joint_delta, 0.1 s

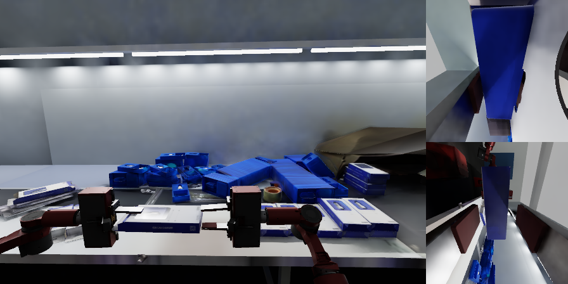R joints 154 -98 -87 -58 81 88 -148, 580 19 160, 0 100 0, 0 0 100, 46. L joints -143 -51 148 -79 29 -57 -1, 594 208 159, 1 -100 0, 0 0 -100, 28. Torso joints 264. Base. Camera 70 0 462, 98 -1 -18, -1 -100 -1

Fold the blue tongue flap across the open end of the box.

R499501500496500501500502 L500500500496500501501496 B500500500
